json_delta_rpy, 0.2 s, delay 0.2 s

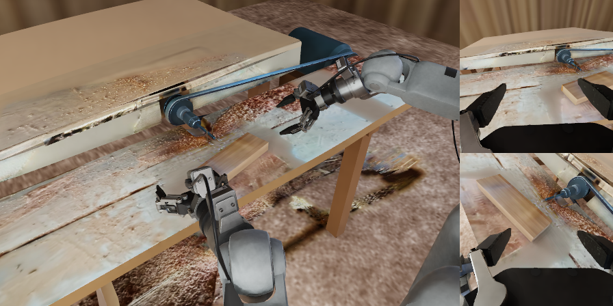R 634 -173 106, 60 54 -59, 77 -58 26, 100. L 541 205 164, 96 -16 -24, -16 -99 2, 100. Camera 12 486 698, 62 -48 -62, -62 -79 0

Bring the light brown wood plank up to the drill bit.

{"right": {"position": {"x": 9.8, "y": 8.3, "z": -7.7}, "rotation": {"roll": -4.8, "pitch": 2.8, "yaw": 9.4}}}
